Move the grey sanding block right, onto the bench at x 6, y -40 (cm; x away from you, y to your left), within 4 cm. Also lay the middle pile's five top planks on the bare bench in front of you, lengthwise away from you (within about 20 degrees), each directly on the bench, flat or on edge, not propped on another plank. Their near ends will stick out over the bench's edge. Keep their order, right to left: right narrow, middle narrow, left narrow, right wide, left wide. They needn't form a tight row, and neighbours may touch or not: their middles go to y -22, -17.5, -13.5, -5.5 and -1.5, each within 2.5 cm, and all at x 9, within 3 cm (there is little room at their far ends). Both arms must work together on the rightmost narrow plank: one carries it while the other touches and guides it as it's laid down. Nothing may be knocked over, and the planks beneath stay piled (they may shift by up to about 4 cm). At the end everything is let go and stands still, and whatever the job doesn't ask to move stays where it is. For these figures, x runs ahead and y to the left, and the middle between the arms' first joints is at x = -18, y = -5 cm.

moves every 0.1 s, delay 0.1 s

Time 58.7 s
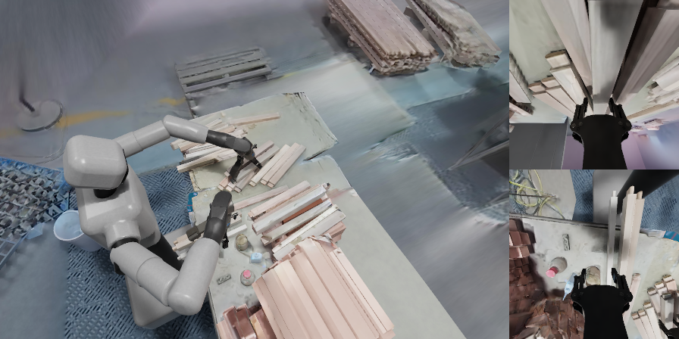C556 R466780348488599494455500589061e458689280 L505802463525593529433495574050e413716449

L500504501494499500460
L500502501499499500460
L500501498500500500463
L500501498500500500465
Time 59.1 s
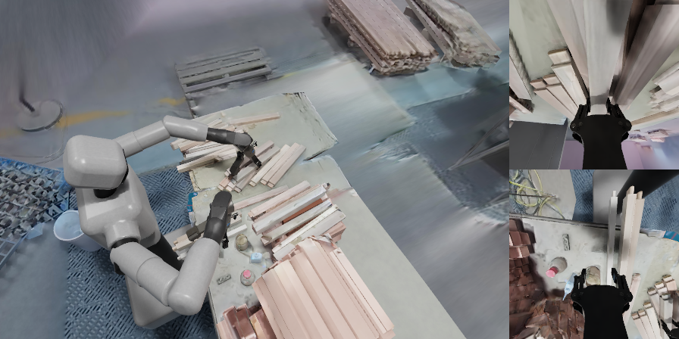C556 R466780348488599494455500589061e458689280 L505803464524594523433500574036e413717450

L500501498500500500465
L500501498500500500465
L499495498
L498489497
L494478493e491489514
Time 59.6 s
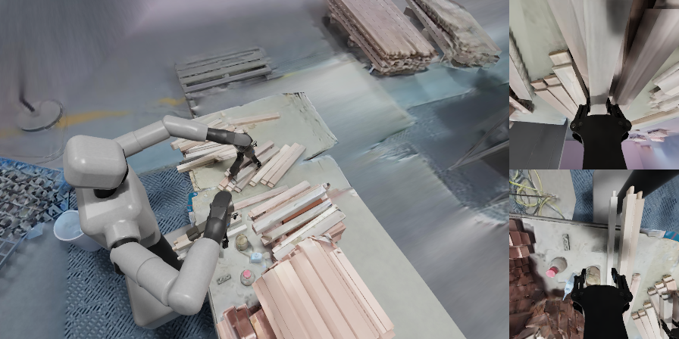C556 R466780348488599494455500589061e458689280 L504802463524594523433499574036e412716450

L491470491e487483518
L485474480499502499490
L478480473499503499490
L467489464500504500490
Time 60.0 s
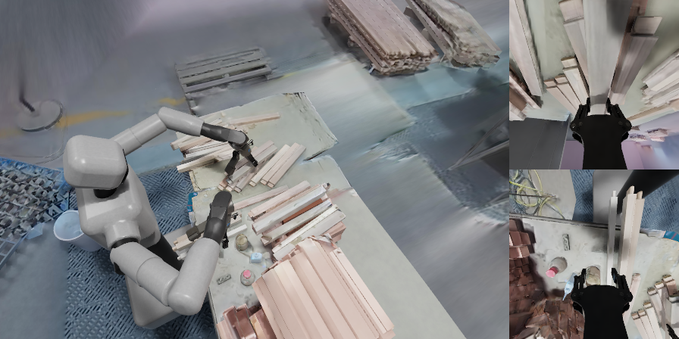C556 R466780348488599494455500589061e458689280 L499794457524594522433500574036e407710457

L461494458500505500490
L457497452499506500490
L455497452500506499490e485478508
L454497451500506499490e490476502
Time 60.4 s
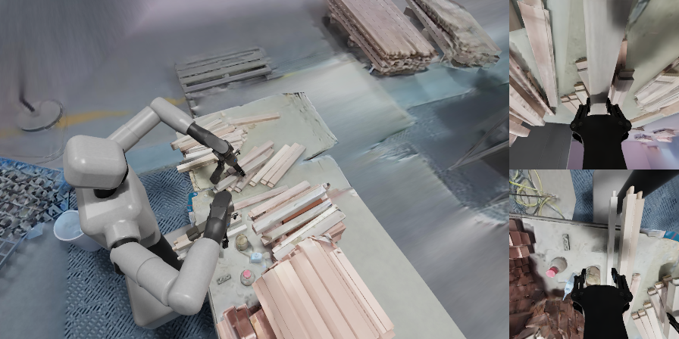C556 R466780348488599494455500589061e458689280 L482793440525595520438500578036e400704464

L454497453501506500490
L454498454501505500490
L454498452500506500490
L455498450500506500490e506481485
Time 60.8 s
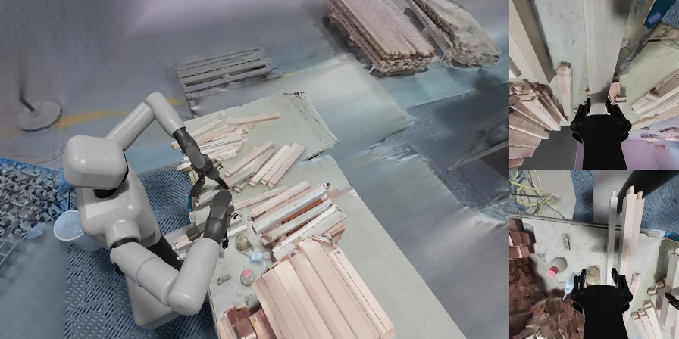C556 R466780348488599494455500589061e458689280 L463793421527594519443500582036e398697463

L455498450500506500490e511478478
L460498457501506499490
L462499461501505500490
L470502468501504500490
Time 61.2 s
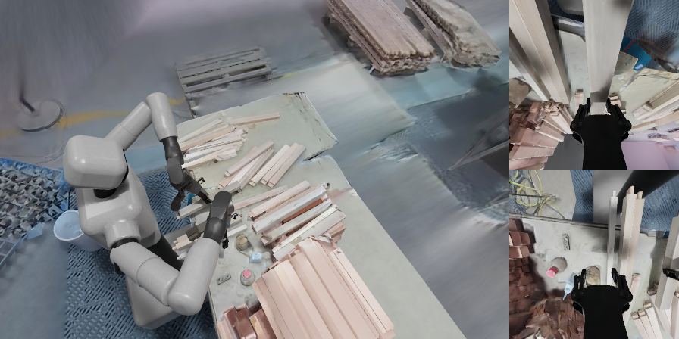C556 R466780348488599494455500589061e458689280 L445793402528594517448500585036e402692457

L477505474500504500490e512489476
L485513483e510492479
L493516493
L495523498
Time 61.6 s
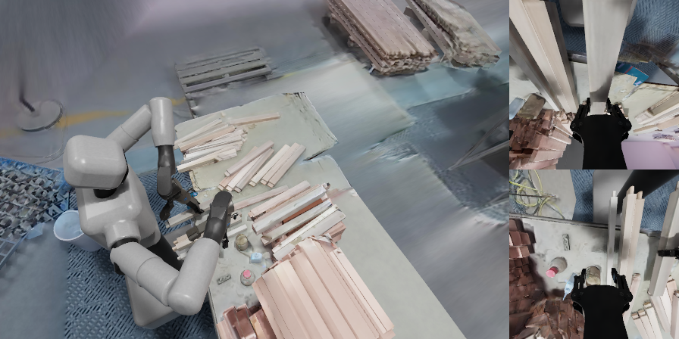C556 R466780348488599494455500589061e458689280 L437796392529595515451501587036e407690449

L496527499
L497521500
L499515500
L501510500
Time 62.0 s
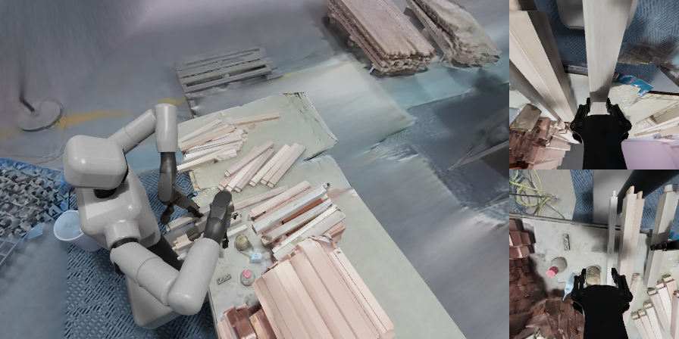C556 R466780348488599494455500589061e458689280 L435805392529595516452500587036e410695446

L501507501
L501506500
L501506500
L501504500e501508503
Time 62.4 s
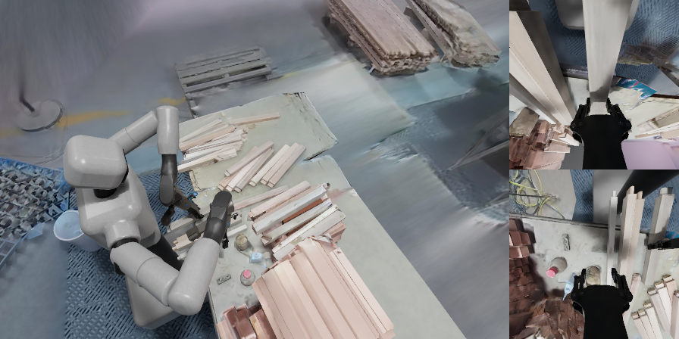C556 R466780348488599494455500589061e458689280 L435808392528595516451500587036e411697445

Le500506503
hold
L501499500
L501499500
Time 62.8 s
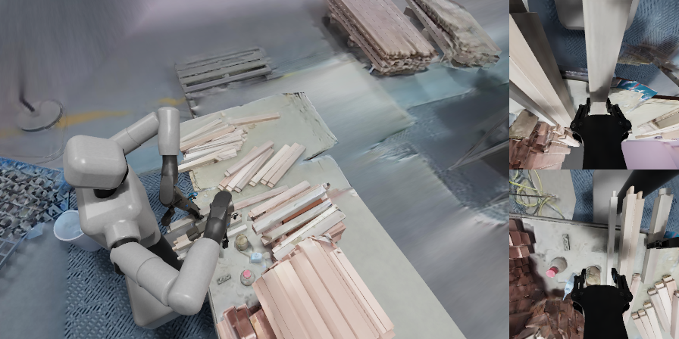C556 R466780348488599494455500589061e458689280 L435809392528595516452500588036e412699446

L501499500
L501499500500500500521
L501499501500500500521
L501499501500500500518
hold
L501494501
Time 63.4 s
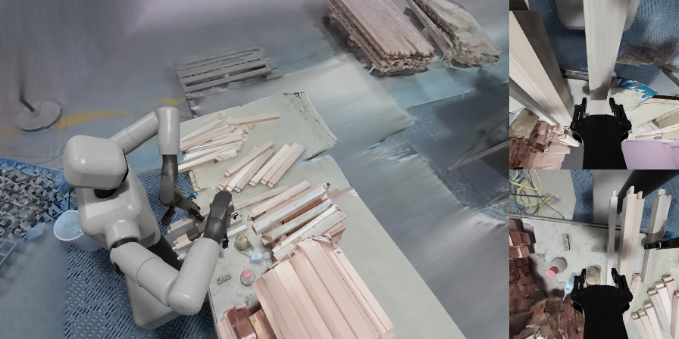C556 R466780348488599494455500589061e458689280 L435809392528595516452500588055e411698446

L501488501
L502475502
L503465503
L511466511
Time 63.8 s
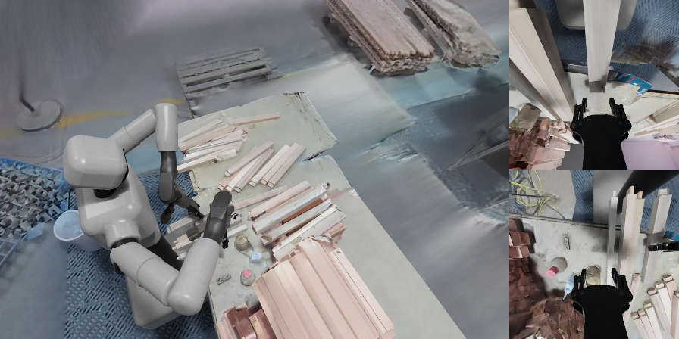C556 R466780348488599494455500589061e458689280 L436802393528595516451499587055e409695448

L516472518500499498500
L522483531501497499500
L528490539500497499500e479485515
L534495550500495499500e479488516
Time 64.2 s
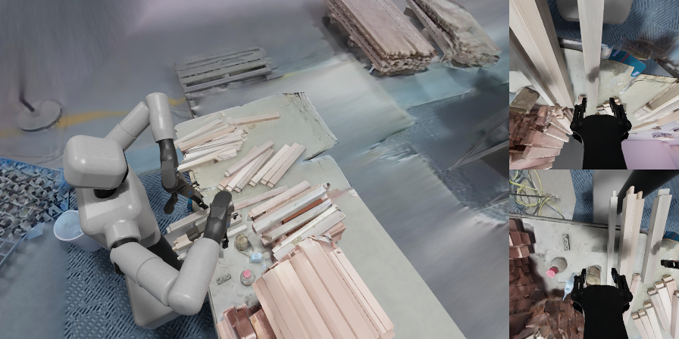C556 R466780348488599494455500589061e458689280 L443792401528595516451500587055e401688455

L537496557501494499500
L539497559501494499500
L538498559501494499500
L538498559501494499500
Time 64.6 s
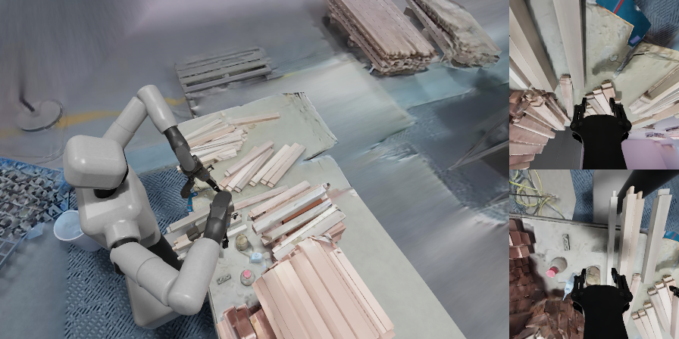C556 R466780348488599494455500589061e458689280 L458791423528594518446500584055e394687462

L537499558501495499500
L536499558501495499500
L536499558500494500500e502520509
L534499554500495500500e505523508
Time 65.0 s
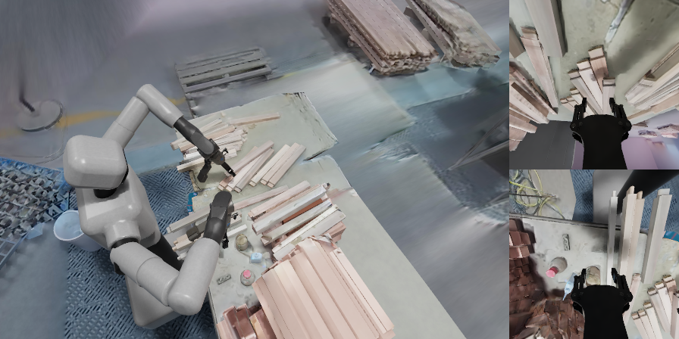C556 R466780348488599494455500589061e458689280 L474789446529593521441500580055e393690465

L532500549500495500500
L527501540500496499500
L523501532500497499500
L514502522
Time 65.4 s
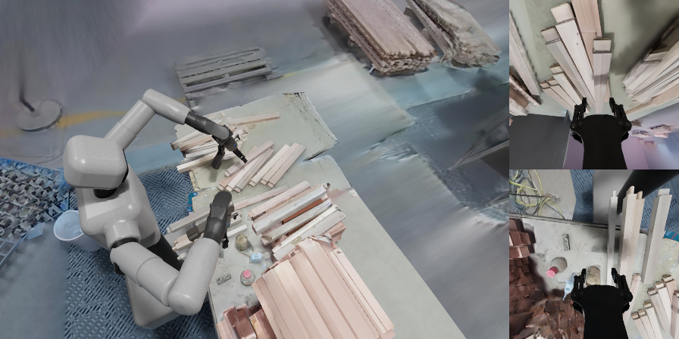C556 R466780348488599494455500589061e458689280 L486788464528593523436500577055e396696466

L510501516
L504502507
L501503502e501506501
L499503500e500505502
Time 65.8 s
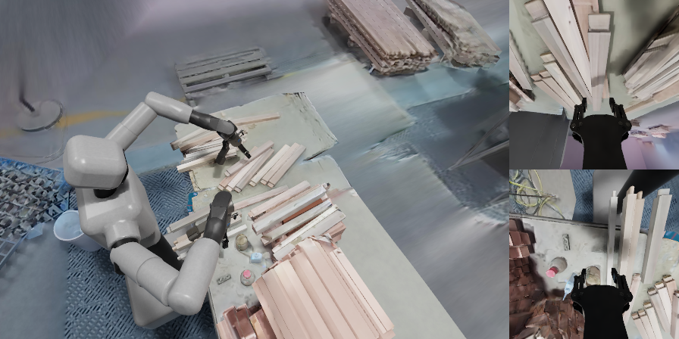C556 R466780348488599494455500589061e458689280 L490788469528593524435500576055e398698465

L499502499
hold
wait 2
L504505504500499501500
L508508508
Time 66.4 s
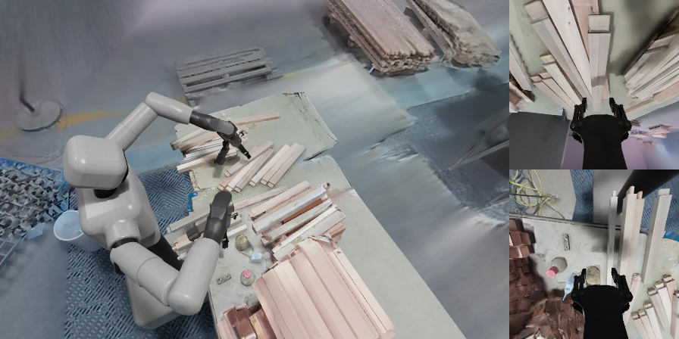C556 R466780348488599494455500589061e458689280 L490789470528593523435500576055e398700465

L515514512499499501500
L519519516498499502500
L514523513
L508524508
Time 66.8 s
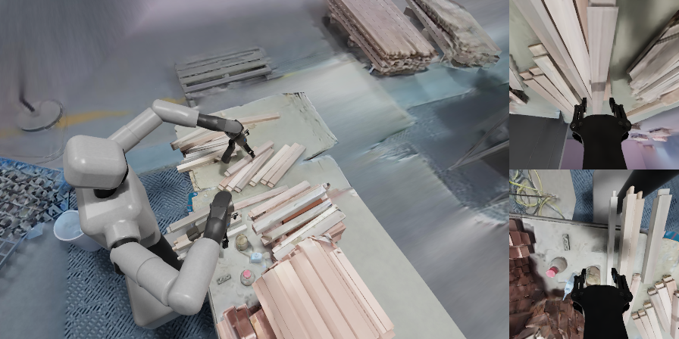C556 R466780348488599494455500589061e458689280 L496794475526594522434500575055e404706461

L502522502
L500519500
L500510500
L500503500
